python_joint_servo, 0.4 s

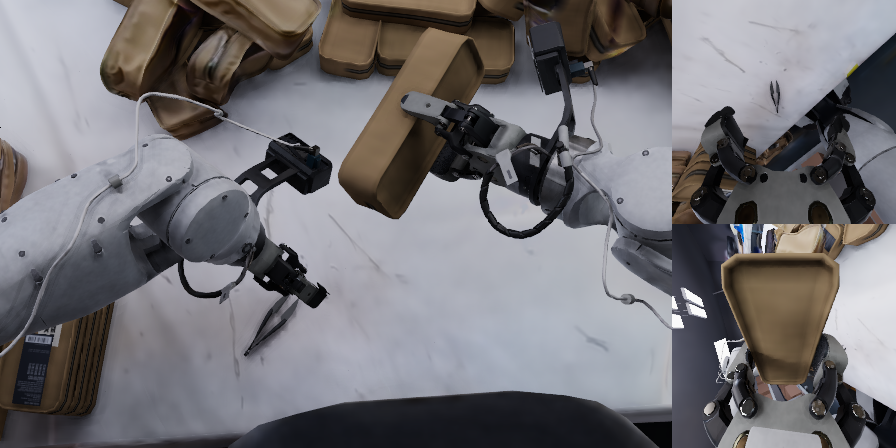R joints -18 -23 11 -115 68 17 6, 471 -98 307, 56 72 -40, -18 -37 -91, 85. L joints 10 -55 -1 -97 -2 13 -68, 368 61 160, -8 -28 -96, -69 -68 26, 116. Camera 183 13 1051, 25 -2 -97, -9 -100 0
right.servo_j([-0.308, -0.406, 0.190, -2.008, 1.184, 0.291, 0.099])
right.gripper.move(0.085)
left.servo_j([0.172, -0.965, -0.015, -1.685, -0.038, 0.219, -1.182])
left.gripper.move(0.116)

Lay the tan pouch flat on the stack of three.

right.servo_j([-0.332, -0.398, 0.161, -1.966, 1.061, 0.146, 0.214])
right.gripper.move(0.044)
left.servo_j([0.154, -0.928, -0.113, -1.629, -0.157, 0.099, -1.194])
left.gripper.move(0.120)
